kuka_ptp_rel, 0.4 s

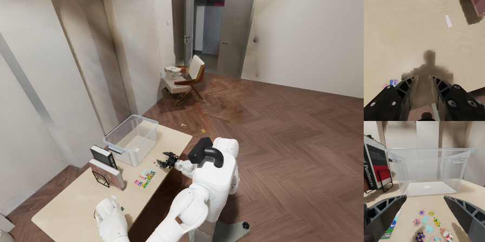R joints -108 -90 87 -102 1 -2 -1, 482 -174 100, 100 3 -9, 3 -100 -4, 86. L joints 51 -21 -36 -94 -95 59 22, 429 345 53, 25 -8 -96, -17 -98 4, 22. Camera -158 501 1169, 43 -67 -61, -84 -54 0

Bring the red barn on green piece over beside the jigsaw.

L: PTP_REL {A1 -32.83, A2 -5.54, A3 41.69, A4 10.54, A5 -1.85, A6 -0.03, A7 -12.97}
L: GRIP(21.9)
